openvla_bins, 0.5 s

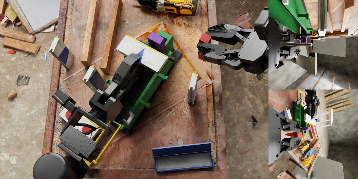R 177 -122 748, -67 -30 68, 55 -82 18, 22. L 6 -71 769, 55 -81 19, -16 -33 -93, 15. Camera 849, -17 -33 -93

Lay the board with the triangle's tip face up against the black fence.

128 128 128 128 128 128 18 135 133 150 128 128 128 0
